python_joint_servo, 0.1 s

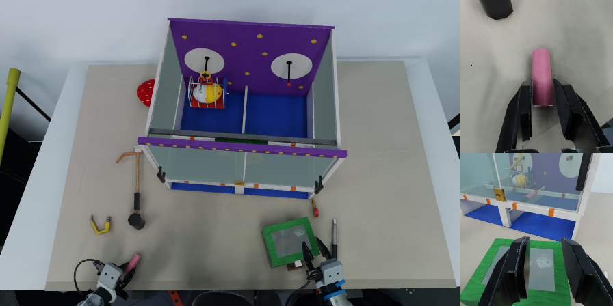R joints 37 -20 -36 -53 41 22 36, 191 -215 139, 95 28 -14, 29 -96 1, 34. L joints 55 49 36 -11 -38 0 -44, 149 298 15, 66 -40 -64, -51 -86 1, 22. Camera 75 -10 1044, 39 1 -92, -2 -100 -1
right.servo_j([0.649, -0.344, -0.624, -0.918, 0.711, 0.383, 0.622])
right.gripper.move(0.034)
left.servo_j([0.963, 0.862, 0.635, -0.199, -0.658, -0.002, -0.770])
left.gripper.move(0.022)

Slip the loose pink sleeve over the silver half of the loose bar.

right.servo_j([0.490, -0.581, -0.689, -0.848, 0.937, 0.525, 0.446])
right.gripper.move(0.033)
left.servo_j([0.958, 0.864, 0.625, -0.192, -0.648, -0.003, -0.765])
left.gripper.move(0.000)
